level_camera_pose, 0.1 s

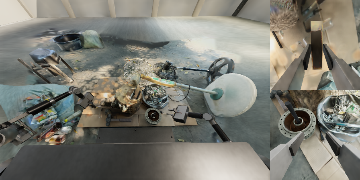R 337 742 298, -57 71 41, 58 0 82, 45. L -487 795 391, 20 98 -7, -29 -1 -96, 23. Base. Camera 953, 0 79 62, 100 1 0
R584685325443571541558500582045 L378699348520598493471499404023 B500500500

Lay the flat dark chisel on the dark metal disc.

L383690345519598496488498401000
